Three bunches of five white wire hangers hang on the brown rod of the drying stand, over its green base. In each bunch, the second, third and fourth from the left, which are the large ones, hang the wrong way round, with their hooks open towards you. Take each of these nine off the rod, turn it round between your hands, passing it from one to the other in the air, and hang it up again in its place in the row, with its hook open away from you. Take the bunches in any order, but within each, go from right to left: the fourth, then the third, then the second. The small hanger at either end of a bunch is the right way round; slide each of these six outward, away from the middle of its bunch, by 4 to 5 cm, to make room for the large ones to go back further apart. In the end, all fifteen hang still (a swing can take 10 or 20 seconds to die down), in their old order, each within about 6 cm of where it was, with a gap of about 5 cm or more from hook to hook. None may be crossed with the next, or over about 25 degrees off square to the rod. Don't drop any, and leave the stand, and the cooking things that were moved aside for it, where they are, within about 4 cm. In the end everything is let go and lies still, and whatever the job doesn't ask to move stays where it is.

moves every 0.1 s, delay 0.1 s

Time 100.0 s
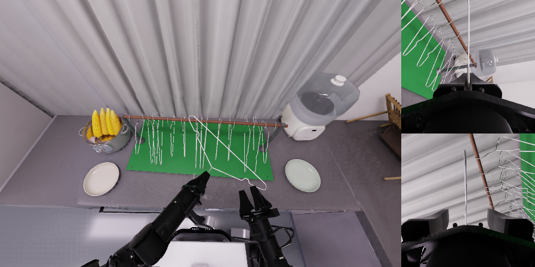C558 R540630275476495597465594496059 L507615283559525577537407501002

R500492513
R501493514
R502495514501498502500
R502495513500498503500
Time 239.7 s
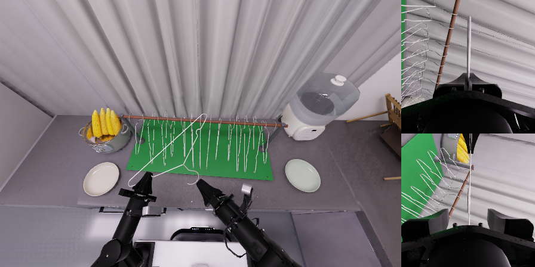C558 R502612275437524574467406502060 L453628287523493597468405500002

hold
hold
hold
R498500502501501501500
R497500504
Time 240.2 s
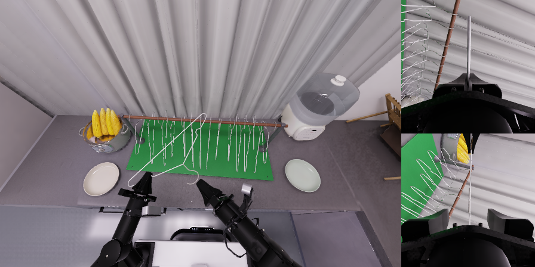C558 R502612275437524574467406502060 L453628287523493597468405500002

R491501509501502502500
R485504514501503502500
R479507521
R476508525
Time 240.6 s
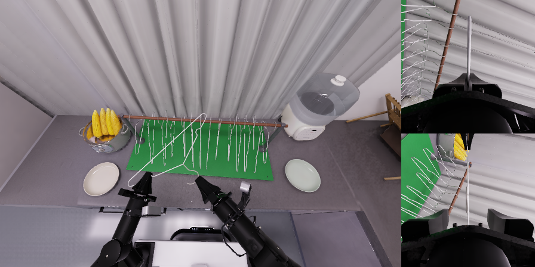C558 R500612278438522576470405502060 L453628287523493597468405500002

R478506524
R481504522
R487501515502499500466
R492499510502499500466
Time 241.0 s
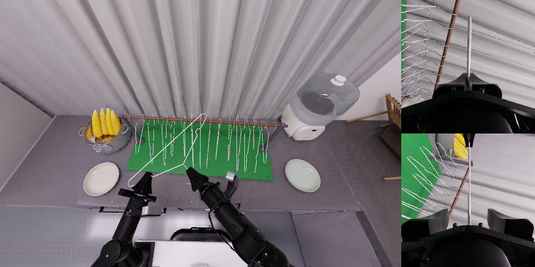C558 R493615286439522576469405503053 L453628287523493597468405500002

R497497504502499500460
R499496501502500500471
R500496499501500500485
R500497499
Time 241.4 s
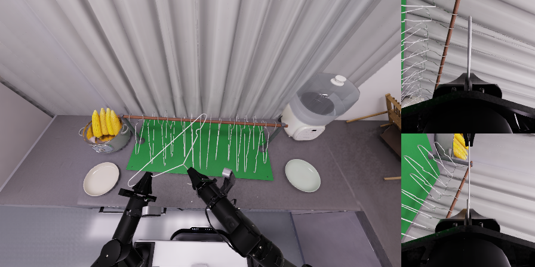C558 R491615288439522576469405502002 L453628288523493597468405500002

R501497499
R501497499
R501498499
R501498499
